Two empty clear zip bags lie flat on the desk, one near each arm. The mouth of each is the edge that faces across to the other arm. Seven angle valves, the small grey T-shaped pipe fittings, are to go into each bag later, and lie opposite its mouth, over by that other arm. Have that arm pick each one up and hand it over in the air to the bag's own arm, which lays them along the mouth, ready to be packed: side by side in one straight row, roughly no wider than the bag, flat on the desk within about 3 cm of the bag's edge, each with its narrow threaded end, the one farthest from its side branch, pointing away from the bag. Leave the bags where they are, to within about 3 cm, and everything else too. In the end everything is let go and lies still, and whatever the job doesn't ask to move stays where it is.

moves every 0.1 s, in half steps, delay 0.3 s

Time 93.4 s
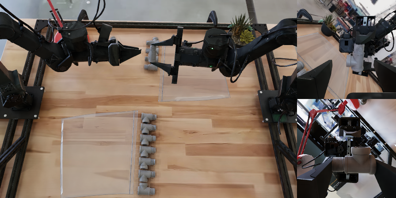C567 R505648353401509514496571430053 L494648358598509515517429431059

R495538502532488411490 L452530560446442566500
R497538503528480410490 L455534555447440567500
R497538501526476409490 L454538556450438566500
R497538501522468409490 L456544557457440564500
R497538501518464408490 L455548559462440564500
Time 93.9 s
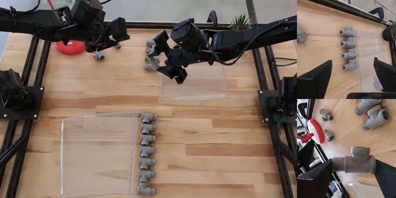C567 R506662353435571525557568454053 L477657375559572537579440492059

R499540502511464420490 L461554555470450555500
R497542501506468431490 L465560550477460543500
R497540501502480460490 L479552533488476523500
R499532502502490481490 L491540516494490508500
R495516502 L498520504
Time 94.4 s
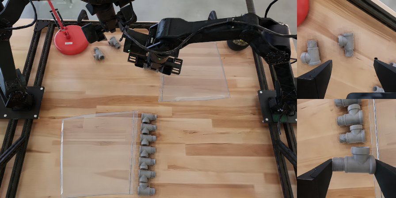C567 R504672353492596527598512485053 L467668389497597523587492548059

L500510500
hold
hold
hold
hold
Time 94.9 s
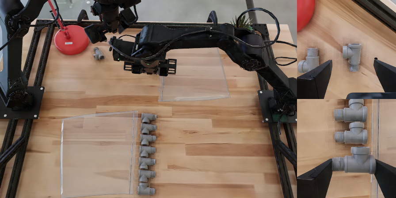C567 R504677354504596528600498492053 L465675392488598518584500555059

R500506500 L500514500499502502500
R500514500502500501490 L503524503500504500500
R500526500506500501490 L501542507
R500532500508500501490 L497552512500504500500
R499530497 L496544509
R498526499 L498528506
R498518499 L499510502502498501460
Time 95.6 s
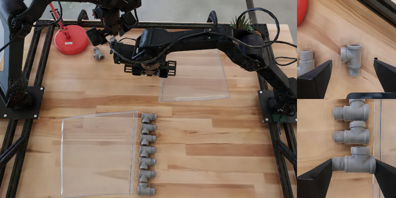C567 R504681354504595530600498493053 L465681393489598518585500553059

R500514500 L500504500500498500460
R502506501500502500514 L500500500500500500460
R502504501500502500510 L500502500500500500466
R503486499500500500509 L502482496500500500466
R503470499 L503462493500502500466
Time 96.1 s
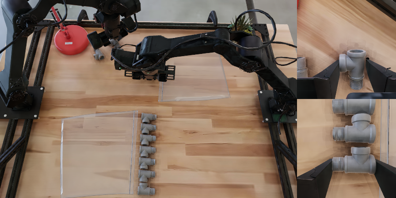C567 R504686353503595532600499493053 L465686394488598518585500553035

R505446498501496513500 L520430474508498482490
R510430498501494529500 L532412457516492468490
R509436499502488546500 L542420448520480443490
R509448499503482558500 L545436445520474428490
R508458497507478564500 L544450449514472417490
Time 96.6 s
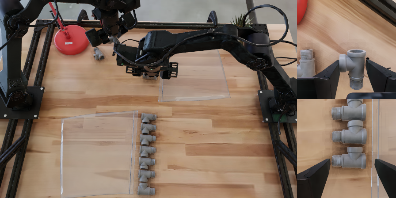C567 R505678353498595532600505493062 L467676391495597522585493553035

R508460497510478568500 L543454451507476412490
R511460496515476567506 L542458453498480408490
R512460497517476566506 L541460450492486407490
R514460497520476565507 L542462448485494409490
R515460496522474566500 L543460446480500409490
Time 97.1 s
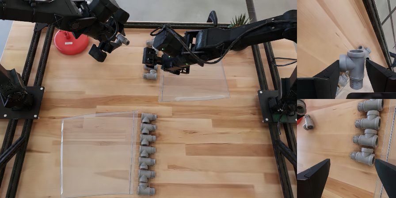C567 R507665353445578532583554510063 L477663378547579539547440564035

R518458495525476563505 L547460442475510411490
R520456493528478562500 L548462438474518415490
R518454493525482552500 L553464438476524433490
R518450493522484544500 L555468439479526447490
R502462494514490528500 L548476460488518471490
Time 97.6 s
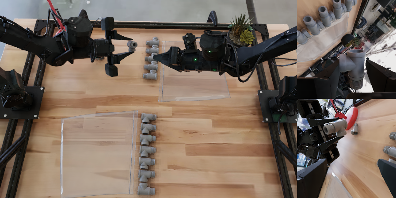C567 R511655353408528526537585537072 L489656365590528532493436576035

R488480497507496514500 L536486476495510487490
R488494497 L518496493
L505498498
hold
hold
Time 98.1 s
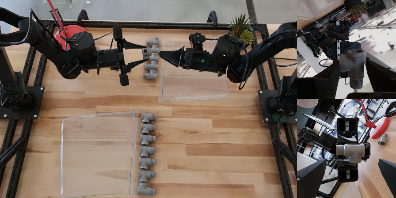C567 R512647351402500518509586550073 L500651354599502517486449585035

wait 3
R486498503
R470496504
R453492508499502502500
R444494509
R456496507
R472496505
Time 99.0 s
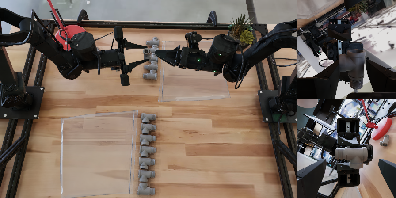C567 R507646352402499519509586550073 L501651354599501517486449585035

R488498502500500500460
R496498500500500500460
R498498499500500500460
R497498501499500502460
R500498500499500502460 L500500500500500500525
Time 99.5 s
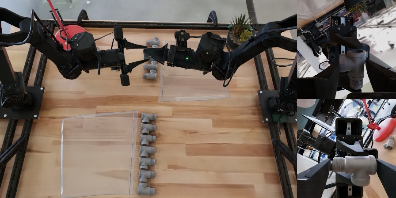C567 R499646353402499519509586550057 L501651354599501517486449585035

R500498500500500500460 L502500501500500500525
R513502495 L482502501500500500522
R529504493 L461504500500498500505
R535522485492502483490 L431516514507488520500
R533538479481506468490 L415522526514480539500
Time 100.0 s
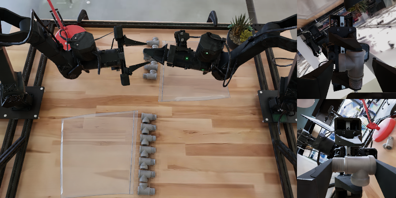C567 R500646353402499520509586550053 L501651354599501517486449585056

R517544481473510451490 L419530532523480562500
R504546486471512442490 L429526535527482575500
R495534491472516438490 L436528531525490585500
R495534491473518436490 L439526530524494586500
R495532491476520435490 L443528532519502589500
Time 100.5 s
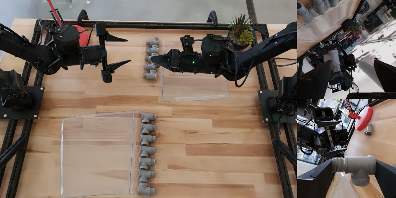C567 R506653350405521522529587540053 L485653358594521527490439579059

R494532493478520434490 L444528530514508589500
R494532493483520434490 L444532530507516590500
R496532494485520433490 L444534528501520590500
R498534495489520434490 L442538534491522586500
R498536495491520435490 L442542534484524582500
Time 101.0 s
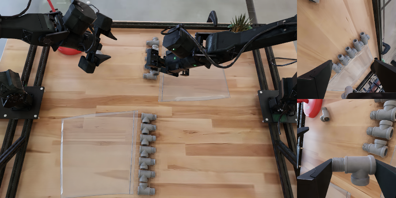C567 R505663348442577525581557513053 L468659366550579536546440565059

R498540495496516444490 L446550534483520565500
R495540496498514454490 L452558531483514549500
R496536498498508473490 L470552520488506528500
R496528498498502488490 L485540509494502513500
R496512498 L497520501
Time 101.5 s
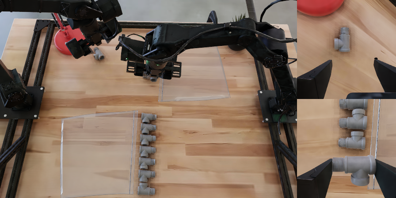C567 R504672347494597524600507495053 L455668375496597522583491555059

L497508501
hold
hold
hold
R500506500502500501490 L497514503
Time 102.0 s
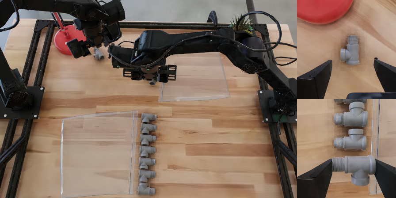C567 R504677346504597523600498493053 L452675376487598518584501553059

R500514500 L493526506
R500526500504500500490 L492542508
R497534501506500501490 L493552510
R498534499 L494542508
R499528502 L498528506
R497518501 L499512502500500500460
R497510501 L500504500500500500460
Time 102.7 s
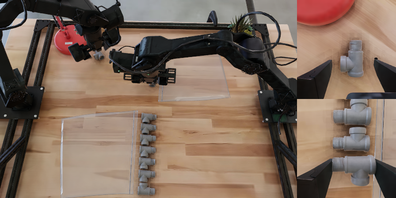C567 R504682346503596526600498493053 L451683378488598518584501554059

R500504500500500500514 L500500500500500500460
R500502500500500500510 L498502499500500500466
R503486499501500498509 L503482499500500500466
R503468499 L504464495500502500466
R504444500500510520500 L528432486506514487490
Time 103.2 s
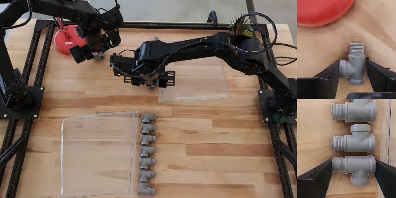C567 R504686346503596526600499493058 L450686378487598518584501554035

R509428504498520540500 L548412475512528477490
R507434503494530565500 L562418468523542462490
R507448505491534577500 L564434469530548450490
R507456505487536581500 L563446470535552443490
R508458506482532582500 L564450469539552440490
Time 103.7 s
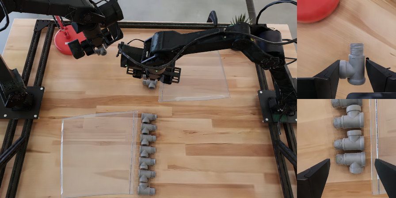C567 R505674347488596526597516484062 L457672375501597525590488542035

R511460505478526582506 L562456468543550440490
R511460505475522583506 L562458468546550439490
R514460504474518580506 L562460468548548440490
R514458504474514580500 L563460466549546441490
R517458505472506580505 L568460464549542441490
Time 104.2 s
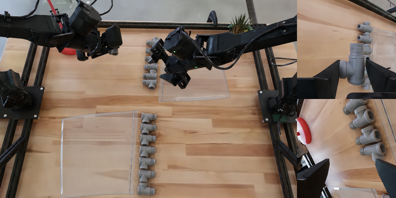C567 R508663349435571525557568454066 L472661368559570539579439491035

R519454506472500580500 L571462461549538443490
R518452508478498567500 L573466462540532452490
R517450505481496555500 L572468464532526461490
R501460507490496533500 L556482476518514479490
R489478504496496515500 L540488487507508490490
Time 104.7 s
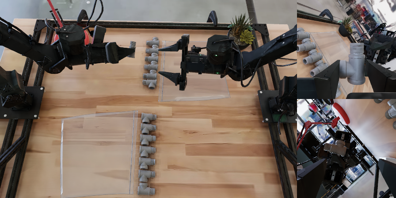C567 R512653350404519521500575433072 L490652360595515528529425440035

R488492502 L519498497
R496498500 L506500501
hold
hold
hold
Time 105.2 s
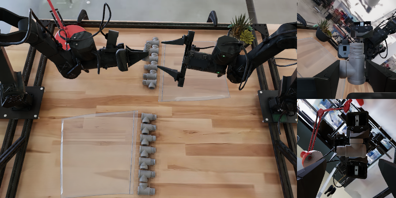C567 R511647352402500518487569429072 L501649356598499518512430430035

R484500502
R471500507499502502500
R454498511
R444498513
R455496509
R472500505
R488502503499500502460
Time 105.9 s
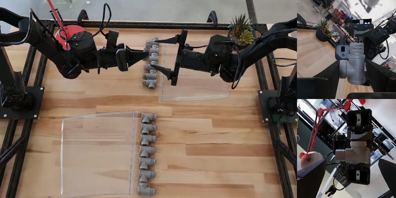C567 R504646353402500519486568428072 L501649356598499518512430430035

R497500503501500503460
R499502502500500500460
R500500500500500500460
R500500500500500500460 L498500499500500500525
R502502501500500500460 L500500500502500501525
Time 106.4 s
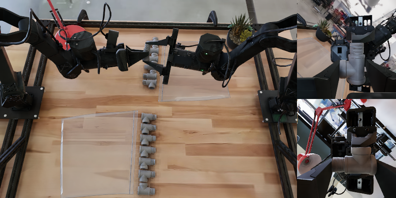C567 R499647354402499519486568428053 L501649356598499518512430430035

R518504493 L491500496499500502522
R534508486 L482500497499498502505
R536528467507500473490 L463500491
R527544453515500445490 L446502483
R513550454524498423490 L440498478498500504500
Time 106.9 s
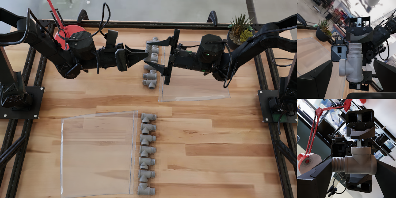C567 R501647353402499519486568428053 L499649356598500518513430430058

R502546464528496414490 L439494474497498507500
R494536469531490409490 L443496471497498512500
R494538473531484407490 L444496469497498512500
R496538474531476407490 L445492470497498512500
R497540477530472406490 L444492467498498514500
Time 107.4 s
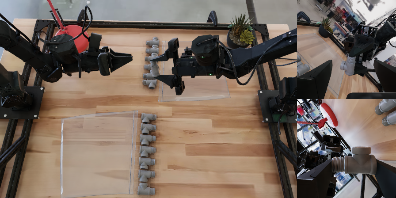C567 R506656344411541519522576439053 L488648351598502518514429431058

R496542479525468406490 L444492467498500514500
R496544479522462407490 L445492466497502512500
R495546482517464420490 L451490466499502508500
R496550483512468431490 L457492468499504506500
R496544489505480459490 L470494478
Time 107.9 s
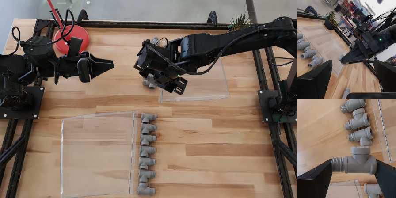C567 R504666337470592523589536472053 L473645342597514519524430432058

R498536495502490481490 L480498487499504502500
R496520498 L492498494
R498506499
hold
hold
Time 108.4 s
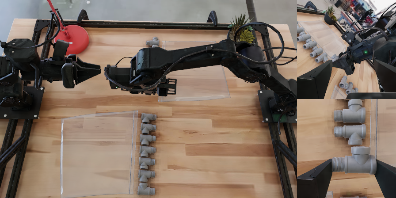C567 R503677334504596527600498492053 L465643337597518516524431432058

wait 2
R500506500
R499514497
R498528499502500501490
R498538499504500502490
R498536499
R497528501
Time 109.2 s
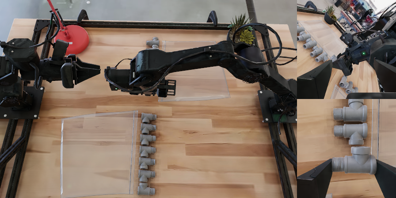C567 R503679334504596527600498492053 L465643337597518516524431432058

R497518501
R500512500
R501506498500500500514
R500504500500500500510
R500486500500500500509
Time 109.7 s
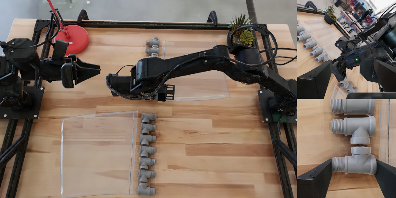C567 R503686334504596529600499493053 L465643337597518516524431432058

R502470501
R504436500
R513412501
R522408499500502500513
R530418500500502500513
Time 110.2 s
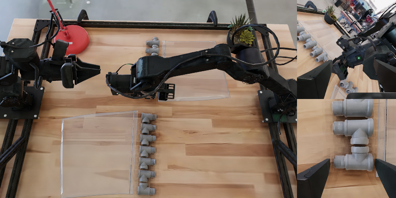C567 R503682334503596529600499493062 L465643337597518516524431432058

R527450498500500500513
R520472498500500500506
R511492500
R504498500
hold
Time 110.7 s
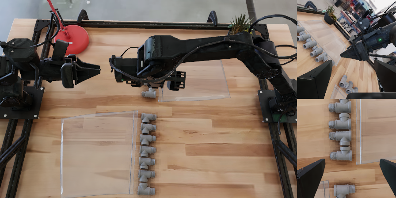C567 R508663334504596529600499492077 L465643337597518516524431432058

hold
hold
hold
hold
hold
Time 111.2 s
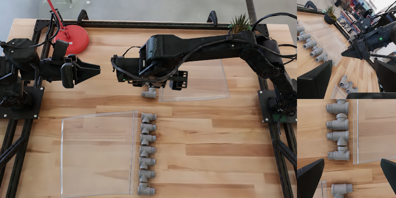C567 R510663334504596529600498492079 L465643337597518516524431432058

hold
hold
hold
hold
hold
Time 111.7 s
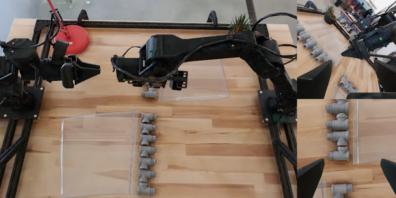C567 R509663334504596529600498492079 L465643337597518516524431432058

hold
hold
hold
hold
hold
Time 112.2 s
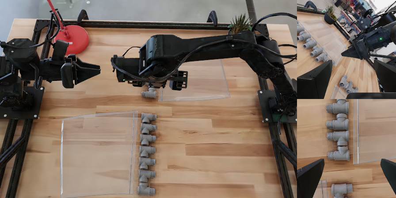C567 R509663334504596529600498492079 L465643337597518516524431432058

done
